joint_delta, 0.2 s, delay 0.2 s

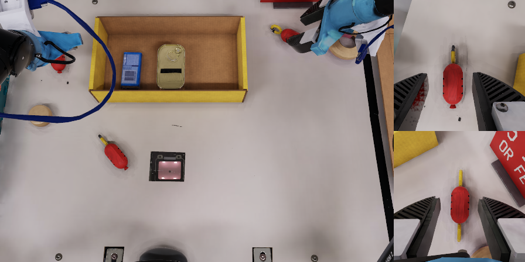R joints -8 131 -112 30 67 103, 518 -239 200, 25 42 -87, 87 -49 1, 49. L joints -7 109 -76 19 34 -34, 472 278 202, 49 13 -86, 24 -97 -1, 50. Camera 122 -29 834, 27 1 -96, 0 -100 -1

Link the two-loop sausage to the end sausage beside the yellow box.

R498503524514473496501 L499508513511481487499
